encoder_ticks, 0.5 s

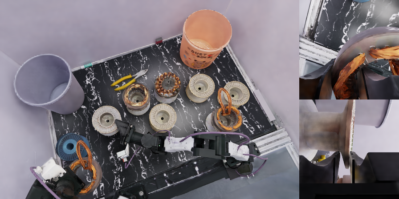R joints 65 136 79 56 12 -89, 337 229 123, 61 79 -2, 1 2 100, 15. L joints 47 65 76 -78 10 22, 147 444 225, 40 17 -90, 40 -92 0, 35. Camera 122 145 1045, 29 -11 -95, -33 -94 0
2783,3594,2946,2682,2189,1030,15,2587,2788,2909,1159,2164,2296,35

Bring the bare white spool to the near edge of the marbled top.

2793,3528,2884,2672,2135,1030,0,2587,2788,2909,1159,2163,2296,0
